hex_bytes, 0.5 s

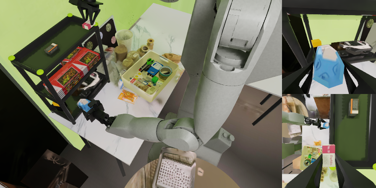R -243 503 770, -18 92 -36, -89 0 45, 31. L -315 906 554, -78 10 62, 62 1 78, 71. Camera 1022, 0 82 58, 100 0 0

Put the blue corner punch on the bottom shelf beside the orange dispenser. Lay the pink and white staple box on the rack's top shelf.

7B7ABC9218007B2812C427F87F280880080080054C
